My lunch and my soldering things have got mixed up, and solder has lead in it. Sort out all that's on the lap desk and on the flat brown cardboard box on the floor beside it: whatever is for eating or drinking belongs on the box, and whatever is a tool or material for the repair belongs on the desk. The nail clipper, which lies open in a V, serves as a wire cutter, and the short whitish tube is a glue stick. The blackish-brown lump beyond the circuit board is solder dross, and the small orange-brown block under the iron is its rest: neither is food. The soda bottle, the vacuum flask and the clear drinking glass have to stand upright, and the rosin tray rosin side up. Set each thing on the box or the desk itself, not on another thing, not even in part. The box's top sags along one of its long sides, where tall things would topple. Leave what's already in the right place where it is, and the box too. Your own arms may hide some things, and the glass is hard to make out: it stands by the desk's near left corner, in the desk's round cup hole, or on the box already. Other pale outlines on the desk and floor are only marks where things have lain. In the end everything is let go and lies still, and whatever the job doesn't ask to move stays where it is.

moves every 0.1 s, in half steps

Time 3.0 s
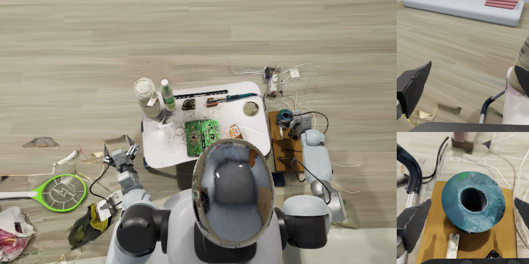C571 R617851395487570570598500518092e613757262 L413765333459527587590499543093e435730179

R496526514
R498514505
R497506501
hold
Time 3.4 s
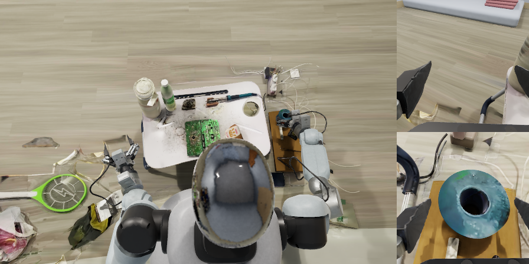C571 R617854396487571569598500518092e611757265 L413765333459527587590499543093e435730179

hold
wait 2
R497500501500500500460
R497500501500500500460
R500500500500500500460
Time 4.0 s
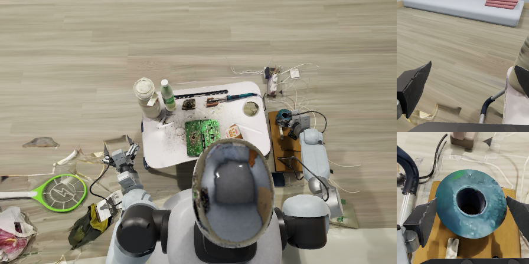C571 R617854396487571570598500518077e611758265 L413765333459527587590499543093e435730179

R498500499500500500460
R498500499500500500460
R498500499500500500460
R498492499
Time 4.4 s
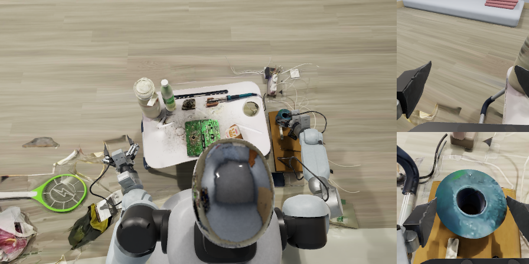C571 R617854396487571569598500518077e612757264 L413765333459527587590499543093e435730179

R497482501
R501462503
R505446504
R506440511
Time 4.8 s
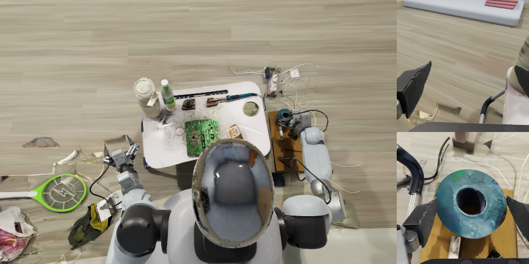C571 R616848395487572568598500518077e613757261 L413765333459527587590499543093e435730179

R502446510
R501466507
R504480506
R504490506
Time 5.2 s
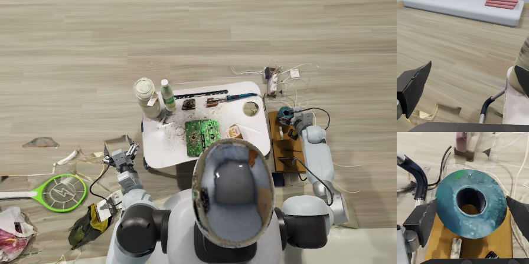C571 R616844396487571569598500518077e615756260 L413765333459527587590499543093e435730179

R506492505
R506490507
R506490507
R506490507
R506490507
R506490507
R504492506
R500494504
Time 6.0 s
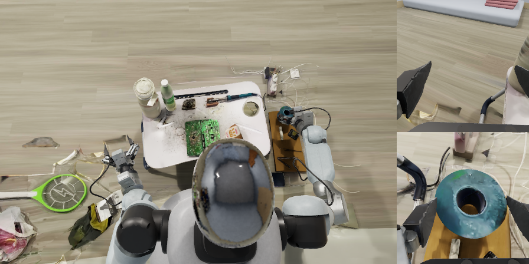C571 R616843396487571569598500518077e615756260 L413765333459527587590499543093e435730179

R501496503
hold
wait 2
R500484500
R498470499
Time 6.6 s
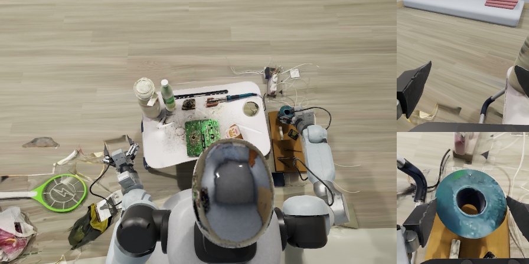C571 R616841396487571569598500518077e616756259 L413765333459527587590499543093e435730179

R493442497
R486422492
R473392488
R462376483503496499490
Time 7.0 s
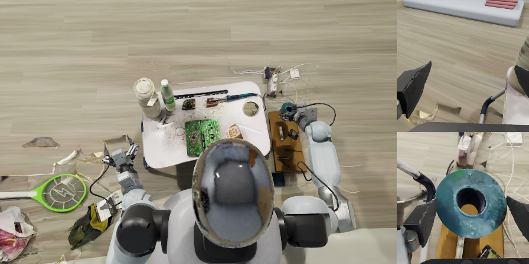C571 R614825394488572569599500517077e620753253 L413765333459527587590499543093e435730179

R447368476504494500490e535474457
R443370472e572438467
R434376466
R430382461500494496490
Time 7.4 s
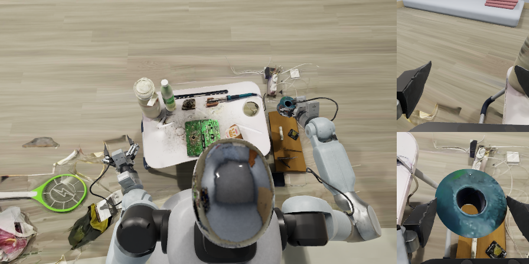C571 R603798388487570570599501517077e633741248 L413765333459527587590499543093e435730179

R420390459499492497490e585390512
R417392460499492497490e568398520
R402400469502492496490
R390408472503494497490
